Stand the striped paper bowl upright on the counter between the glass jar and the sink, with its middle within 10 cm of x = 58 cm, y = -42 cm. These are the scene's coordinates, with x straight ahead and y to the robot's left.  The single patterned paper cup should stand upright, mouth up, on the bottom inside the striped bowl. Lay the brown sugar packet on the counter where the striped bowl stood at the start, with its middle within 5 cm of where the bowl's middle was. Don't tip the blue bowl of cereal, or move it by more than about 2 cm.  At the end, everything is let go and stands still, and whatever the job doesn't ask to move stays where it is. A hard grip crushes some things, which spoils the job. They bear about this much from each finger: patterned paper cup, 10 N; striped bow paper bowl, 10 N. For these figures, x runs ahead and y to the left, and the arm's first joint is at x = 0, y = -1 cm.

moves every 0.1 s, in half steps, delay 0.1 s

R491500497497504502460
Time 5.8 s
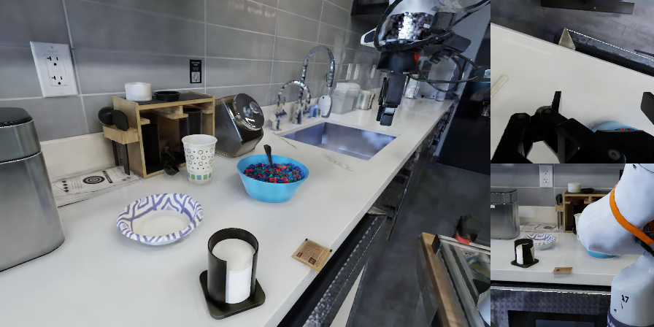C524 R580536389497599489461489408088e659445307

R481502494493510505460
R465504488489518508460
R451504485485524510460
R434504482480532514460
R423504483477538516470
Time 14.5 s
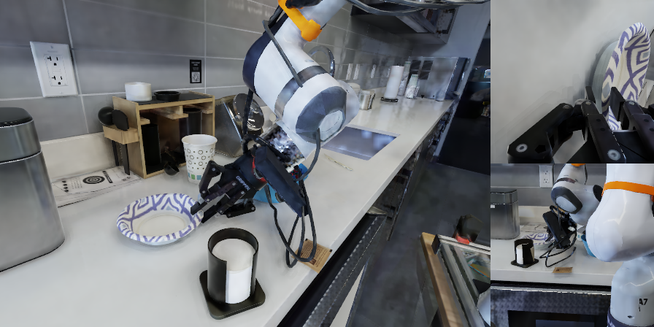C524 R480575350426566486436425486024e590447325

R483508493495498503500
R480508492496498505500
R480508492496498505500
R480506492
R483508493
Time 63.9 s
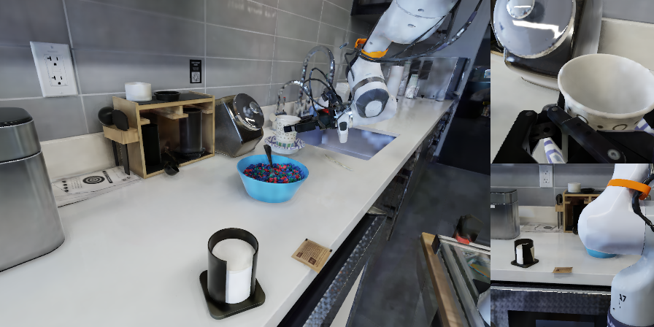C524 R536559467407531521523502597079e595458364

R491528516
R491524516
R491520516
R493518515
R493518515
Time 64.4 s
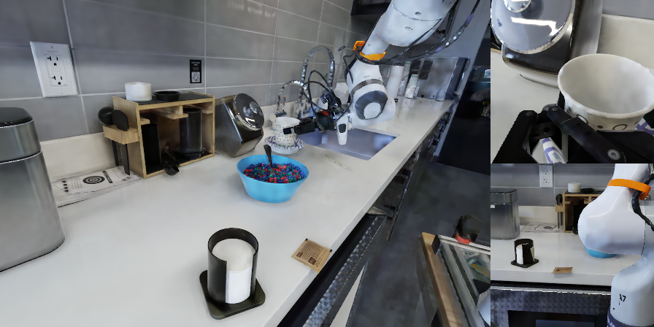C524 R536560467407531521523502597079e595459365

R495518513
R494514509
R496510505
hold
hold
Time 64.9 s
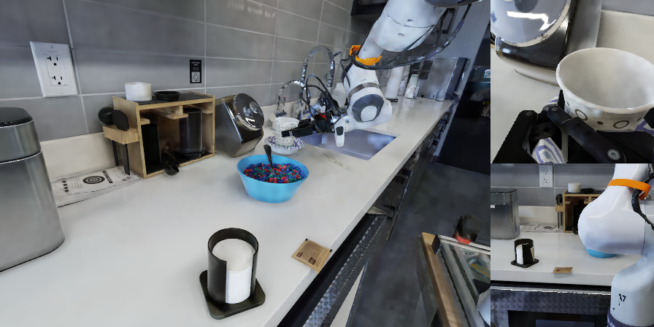C524 R535563469407532521522500598079e593462367

R502494499
R503492498
R502494496
R502494496
R502494496
R502494496
R502494496
R502494496
R502496496
R501496494
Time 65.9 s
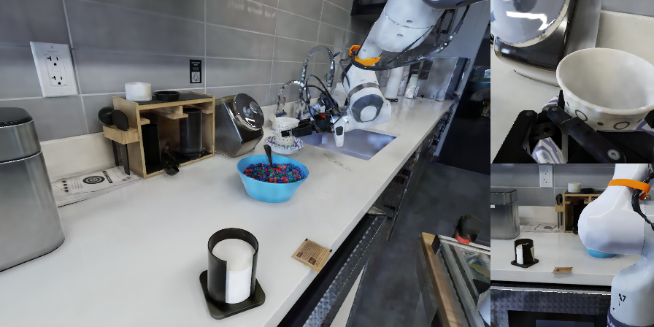C524 R535563469407531521522500598079e593462368

R501500494
R501502494
R501502494
R501502494
hold
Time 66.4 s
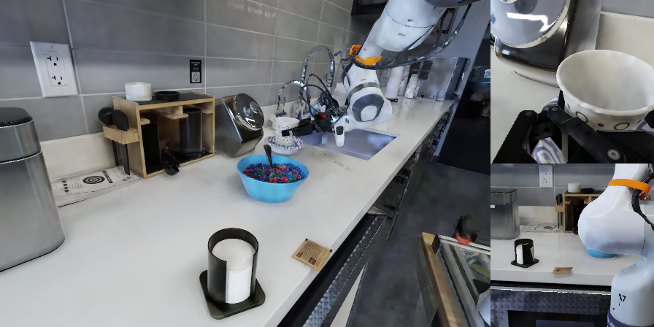C524 R535563469407531521522500598079e593462367

hold
hold
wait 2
R500502500500500500509
R500502500500500500509
R515500497500500500507
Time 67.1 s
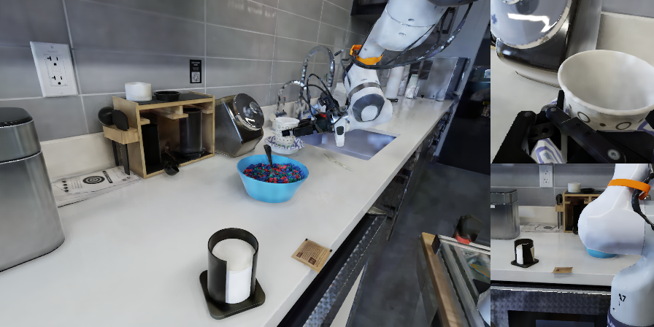C524 R535562469407531521522500598085e593461367

R530498494
R554494490
R576488486
R590478479502498499500
R592470475502498496500
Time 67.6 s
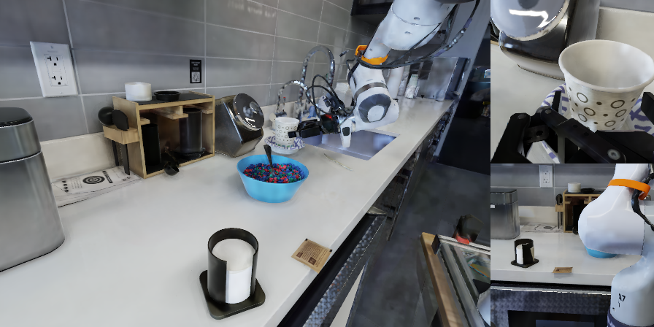C524 R541563468408532521522501597088e596460367

R578468475
R569458469505494489500
R564450465506490481500
R558448467507490478500
R552448473507492475500
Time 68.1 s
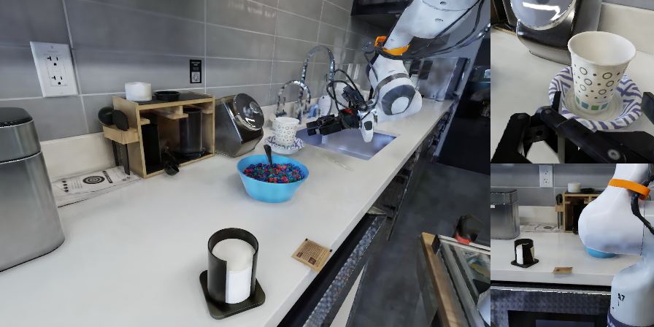C524 R556558463409538518518498598088e603454363

R533464482503498483500
R518480490499500488500
R508494497498502494500
R506504501497504495500
R506506505497504495500
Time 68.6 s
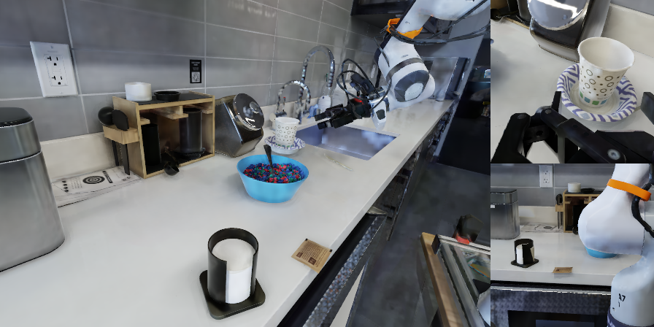C524 R560552459411543516514493599088e609448356

R506504508497504495500
R505500507497504495500
R502498506
R501498504
R501496504
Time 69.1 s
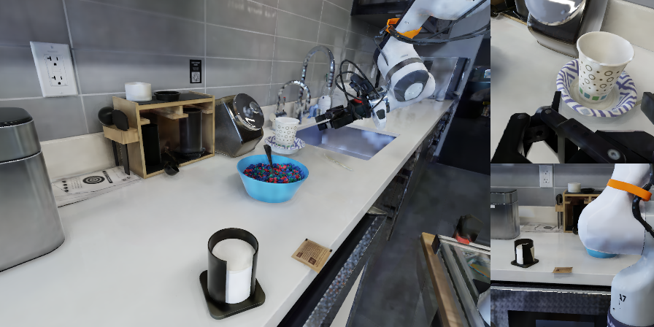C524 R561553460413546517516494599088e608448356

R501496504
R501498504
hold
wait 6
R499500488504494499500
R498500480506488498500
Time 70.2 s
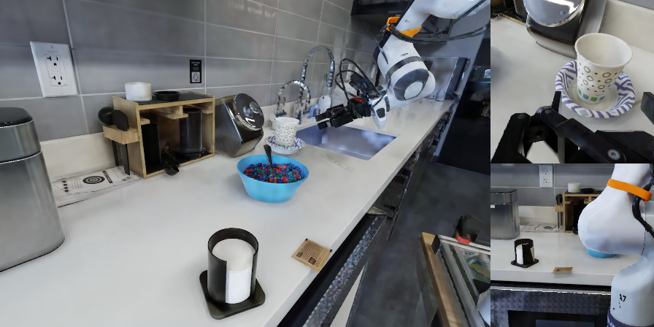C524 R561552460413546517516494599088e609448356

R497496461512480496500
R495490447517474496500
R491484428521466495500
R489480410524460496500
R490478395527456496500
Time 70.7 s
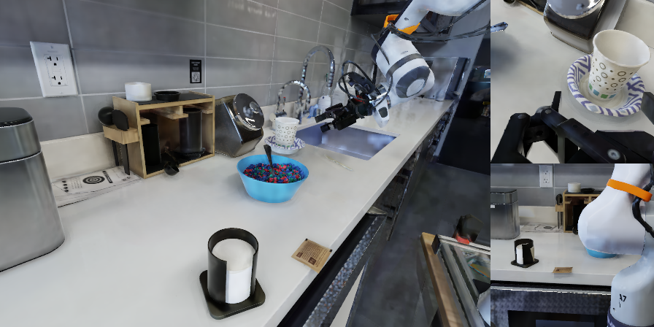C524 R561553455414551508503488599088e610447354

R490476388529454497500
R492476384529452497500
R492476384529452497500
R492478384531452496500
R491480385531454496500
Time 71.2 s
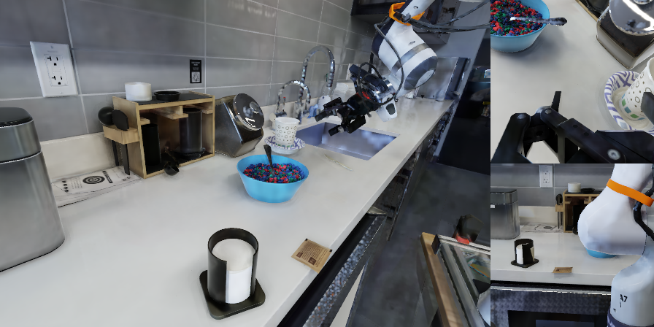C524 R560550438418557491473475593088e617443347

R489482383531452496500
R489484383529452497500
R488486384529452497500
R489488386529452497500
R486490385529452497500
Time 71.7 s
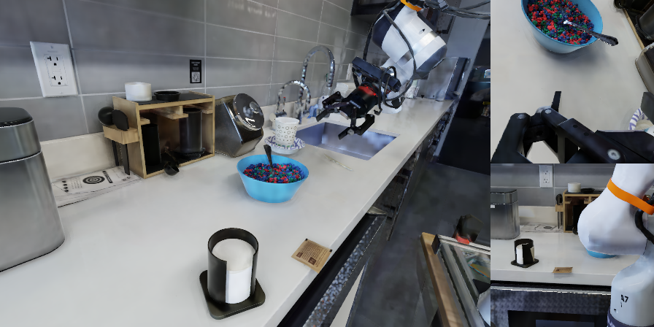C524 R558548421427565478445464575088e627439337

R486490385529452497500
R484494387529452497500
R484496387529452497500
R483498385528452495500
R483500385527450496500
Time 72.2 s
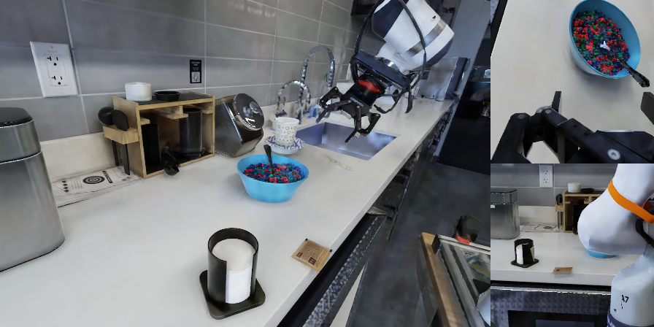C524 R555546404440574470424458550088e636439328

R482504386527450496500
R483506388527450496500
R484510389525450495500
R484512389525450495500
R482514390525450495500
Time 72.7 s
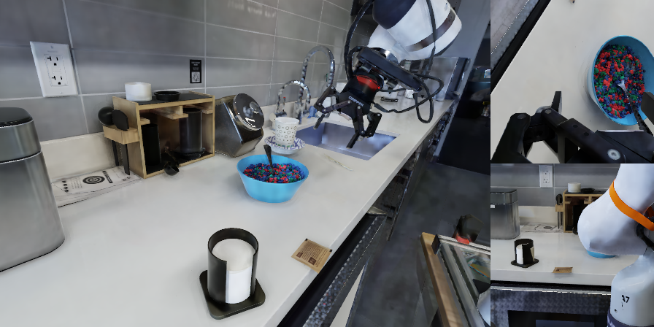C524 R551546387455583468411459518088e643439320

R482516393525450495500
R482518393524450493500
R483520395524448493500
R483522395523450491500
R484522397525450490500
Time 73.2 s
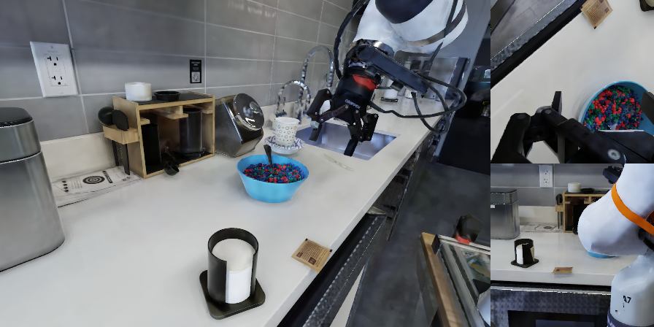C524 R545547370470591472408465485088e647440315

R485524398524450488500
R486524400524450488500
R486526403524452488500
R487528404522454487500
R487534407522454487500
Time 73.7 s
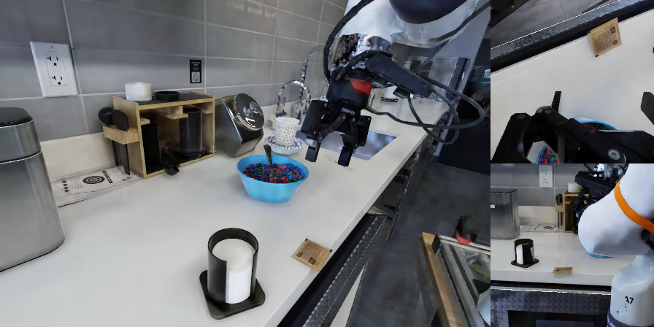C524 R539549353484597481416476452088e647441313

R489538415520456486500
R495536437514466488500
R498540448511472488500
R498542458509474489500
R497542461509476489500
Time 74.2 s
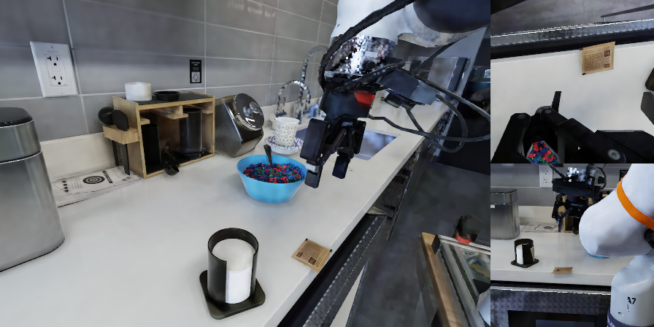C524 R535552341492599492428488431088e645440312

R500536468505482489500
R501532470505484489500
R500530476503486491500
R500528476503486491500
R498526477503488491500
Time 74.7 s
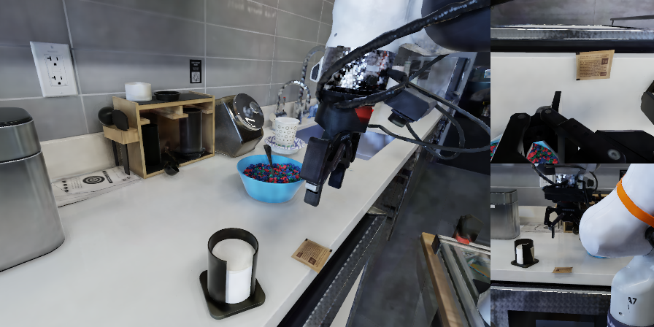C524 R534555336495600497436495424088e642439313

R501524480502490492500
R501524480502490492500
R501524480500490490500
R502524482500492490500
R503522486499494491500
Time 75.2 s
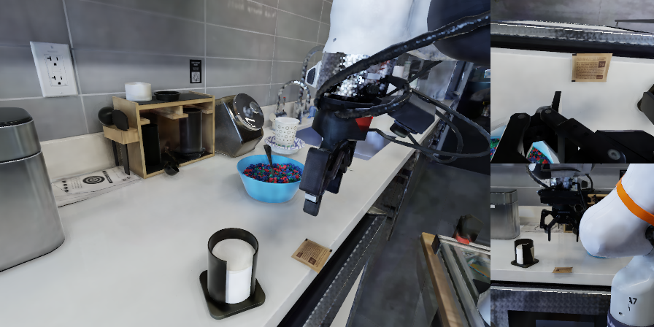C524 R533557334496600501440498420088e640439313

R505520489497496492500
R506518491497496492500
R507516493497496492500
R507516493495496493500
R507514493497498495500
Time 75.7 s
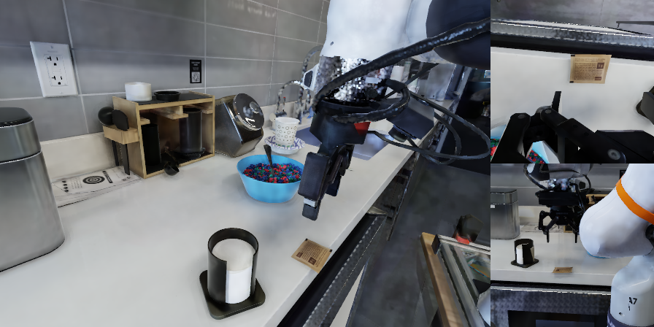C524 R532558333498600501441499419088e638439313

R505510494
R504504495
hold
R502496499
R502496499
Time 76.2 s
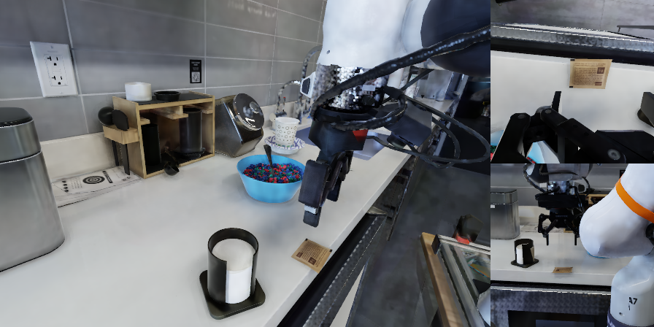C524 R533560332499600500441500419088e637439314

R503496498
R504498499
R504498499
R504498499
R504498499
R504498499
R506498501
R504498502
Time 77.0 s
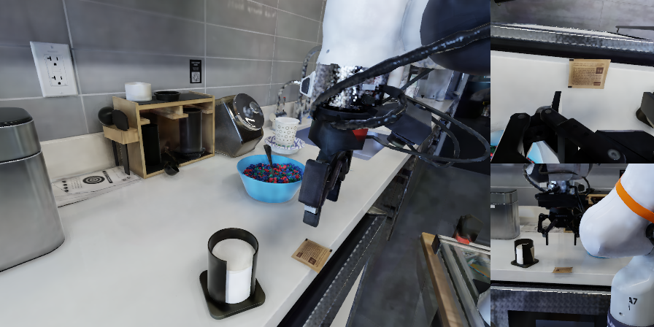C524 R533560332499600500442499419088e637439314

R503498501
hold
hold
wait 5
R503506501500500500492
R503512501500500500492
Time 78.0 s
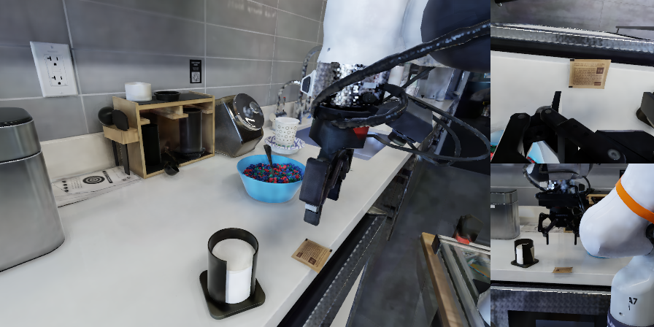C524 R533559332499600499442499419087e637439314

R503518501500502500494
R501524502
R498528501
R495530503
R491526504
